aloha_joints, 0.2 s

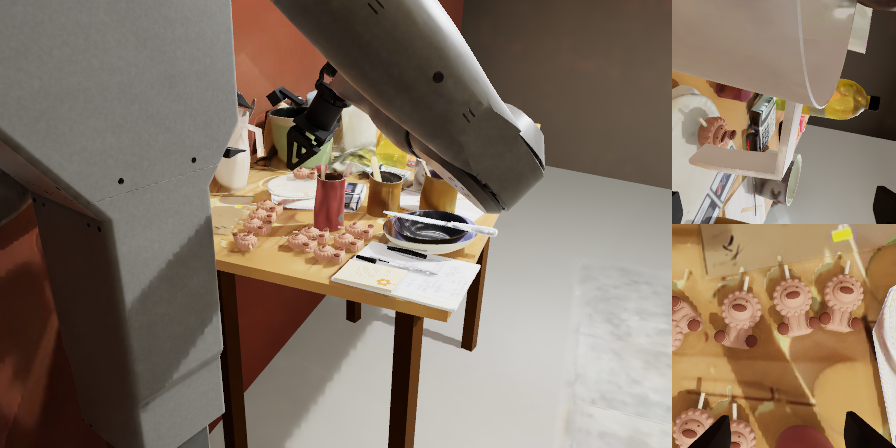R joints -32 -33 58 108 13 -35 73, 410 54 147, -16 48 -86, 94 35 2, 52. L joints -29 -10 9 -126 88 14 -26, 451 243 170, 94 -1 -35, 35 2 94, 89. Camera -379 -664 475, 72 57 -40, 62 -78 1
[-0.500, -0.181, 0.151, -2.193, 1.530, 0.243, -0.455, 0.99, -0.554, -0.583, 1.016, 1.885, 0.228, -0.614, 1.279, 0.58]

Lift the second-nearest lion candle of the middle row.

[-0.494, -0.182, 0.149, -2.195, 1.528, 0.242, -0.462, 0.99, -0.481, -0.647, 0.976, 1.971, 0.200, -0.640, 1.229, 0.59]
